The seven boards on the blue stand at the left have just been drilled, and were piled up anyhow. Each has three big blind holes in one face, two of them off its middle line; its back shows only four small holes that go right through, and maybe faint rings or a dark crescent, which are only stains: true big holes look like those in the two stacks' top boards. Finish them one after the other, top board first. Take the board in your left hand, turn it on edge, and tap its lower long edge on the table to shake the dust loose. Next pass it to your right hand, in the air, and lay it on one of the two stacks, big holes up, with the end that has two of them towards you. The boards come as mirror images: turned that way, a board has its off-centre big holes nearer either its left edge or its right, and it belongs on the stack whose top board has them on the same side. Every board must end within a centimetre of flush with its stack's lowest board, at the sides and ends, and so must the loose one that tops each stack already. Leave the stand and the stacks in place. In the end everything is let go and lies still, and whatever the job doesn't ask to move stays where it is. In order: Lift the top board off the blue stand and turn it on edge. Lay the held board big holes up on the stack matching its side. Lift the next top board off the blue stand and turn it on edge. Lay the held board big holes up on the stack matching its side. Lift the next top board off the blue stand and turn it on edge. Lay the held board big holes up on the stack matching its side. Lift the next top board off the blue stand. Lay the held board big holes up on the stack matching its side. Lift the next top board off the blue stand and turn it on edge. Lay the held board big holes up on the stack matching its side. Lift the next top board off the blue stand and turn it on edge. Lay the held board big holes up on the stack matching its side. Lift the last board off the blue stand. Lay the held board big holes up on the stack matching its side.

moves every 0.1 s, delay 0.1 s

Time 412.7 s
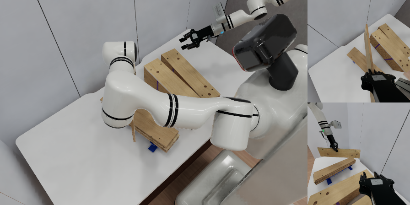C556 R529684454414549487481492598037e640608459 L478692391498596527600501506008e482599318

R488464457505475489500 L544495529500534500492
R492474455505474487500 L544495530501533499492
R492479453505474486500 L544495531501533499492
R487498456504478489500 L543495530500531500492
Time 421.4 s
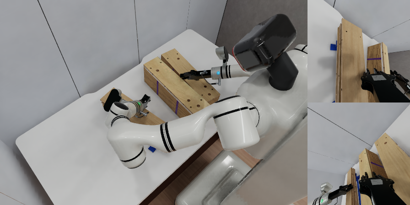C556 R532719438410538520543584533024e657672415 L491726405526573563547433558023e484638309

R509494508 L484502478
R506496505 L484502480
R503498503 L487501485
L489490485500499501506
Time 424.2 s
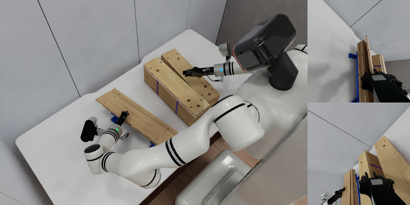C556 R535717440410538520543584534024e660669417 L469723388518557580537420548015e492648298

L503490502499500501488
L501495500499501502491
L500497499499500501492
L492490500495500504492
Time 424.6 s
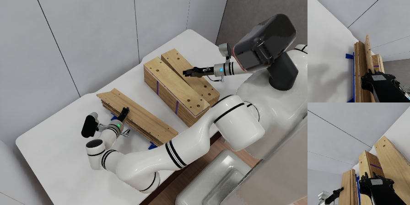C556 R535717440410538520543584534024e660669417 L470720389518557580538421548008e491644295

L483484500491501507492
L465480496484502515492
L454478494478502519492
L447482492476502523492
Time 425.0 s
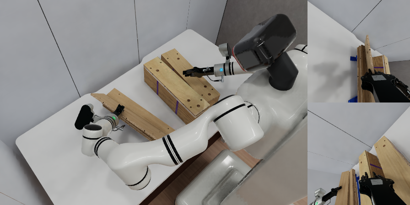C556 R535717440410538520543584534024e660669417 L462716387510573568545436562008e486633297

L447488492475503524492
L460511496476503522492
L471528502477503522492
L490545507482503516492
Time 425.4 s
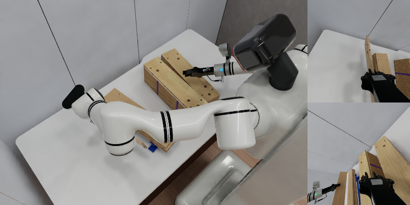C556 R535717440410538520543584534024e660669417 L443719381485592536557478579008e481616312

L501549513487505512492
L505540510493503506492
L505527507497503502492e504528509
L500512504e502519498
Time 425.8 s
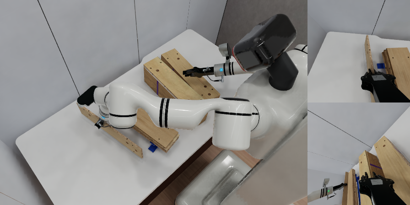C556 R535717440410538520543584534024e660669417 L442735383473594522562500579008e481622328

L500506498
hold
hold
hold
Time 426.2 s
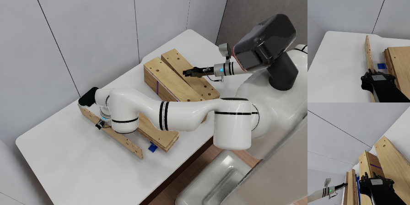C556 R535717440410538520543584534024e660669417 L442738383473594521562500579008e481626328

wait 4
L500503501
L500506500
L501507500
L501507500e502513494
L501507500e502515494
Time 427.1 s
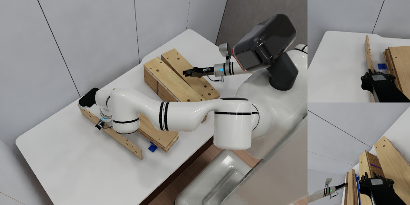C556 R535717440410538520543584534024e660669417 L442739384473594522562500579008e482628328

L501508497
L501506497
L500500500
L500500500
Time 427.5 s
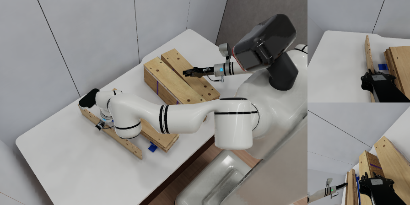C556 R535717440410538520543584534024e660669417 L442741384472594522562500579008e482631327

hold
hold
hold
hold
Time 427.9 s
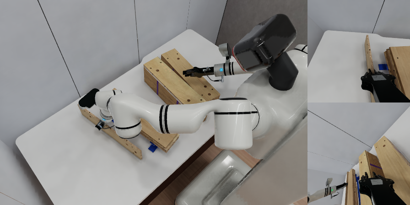C556 R535717440410538520543584534024e660669418 L441741384473594522562500579008e482631327

R501492500502496500512 L501490500
R502484500504494499512 L501479500
R502467499511487498508 L497455500501499501492
R503455498516481497500 L496438500
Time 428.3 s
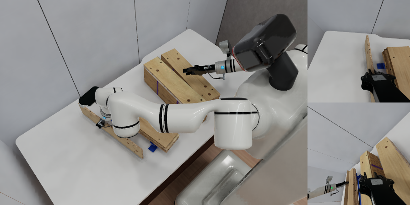C556 R536713440409538516542582539034e661664424 L443735383474594521561499579008e481627326

R501453497520476496500 L499429503501496502492
R500459495522474496500 L504428504500492501492
R497463492522474496500 L518435511500487501492
R496468491522475496500 L528441517500482502492e506469514
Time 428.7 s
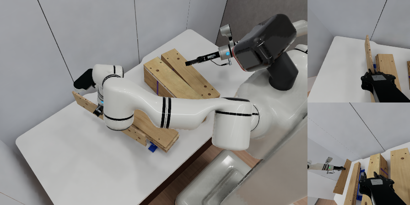C556 R536696437409541497527566570035e659642446 L445710384472594518552499585008e480610323

R494468490522474496500 L544457523500479502492e508481530
R494468490522474496500 L550469526500475501492
R493467492523475497500 L560483528499475500492
R493467492523475497500 L561488529499473501492
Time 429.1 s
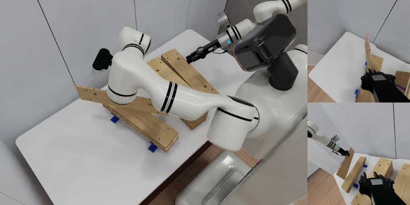C556 R535685432417550478501542591035e648615457 L463694392466594507517499599008e485602336

R492466492522474497500 L563492528499473501492
R491465491522474498500 L564492528499473500492
R487476488522474498500 L563492527499474500492
R484487484522474498500 L563492527500474500492
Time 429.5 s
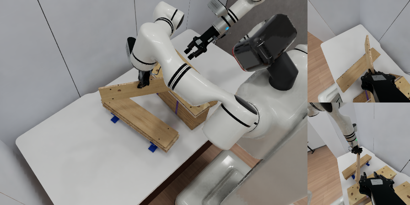C556 R533674428430563467470516594035e635594456 L487691402466594491474500597008e497603360

R480513483515482499500 L548495520500481500492
R479535483508490499500 L534497513499488500492
R487538487502496498500 L514498505499493501492
R490525490 L506499503
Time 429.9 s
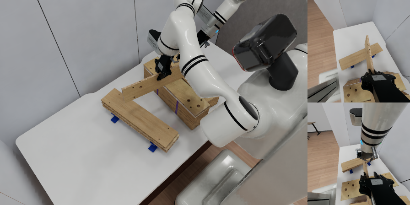C556 R526681422438570465451500587035e621591455 L504689409470594483451500587008e513605373

R495512496500500500465e496516505
R499505498500500500465e502511505
R501502500501499500477
R501502502500500500492
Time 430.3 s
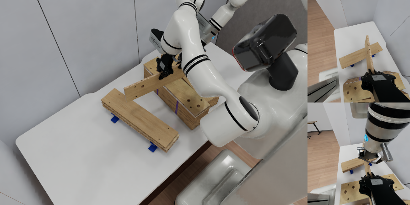C556 R524685420438570464450500587008e618596456 L505689410470594483450500587008e514605374

R501502502500500500492
R501502502500500500492
R500501502
R500501501
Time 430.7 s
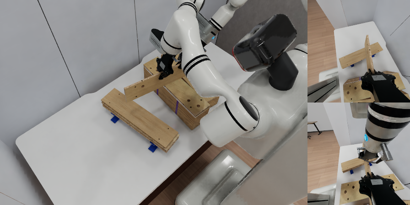C556 R524685420438570464450500587008e618597456 L505689410470594483450500587008e514605374

R501501501
R501501501
R501501502 L499500499500500500516
R501501502 L499500499500500500516
L497492499501500500514
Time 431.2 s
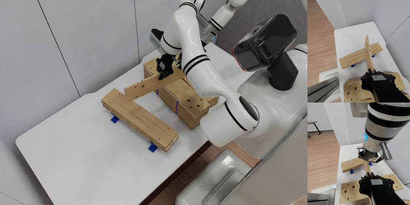C556 R524685421439570464450500587008e618597457 L505689409469594482450500587014e514604374

R498498498 L497486500
R503504502498502501492 L491472495502502499500
R509511505496504501492e518521508 L486461492502503499500
R521517514488513502492e540536512 L470471481508512498500
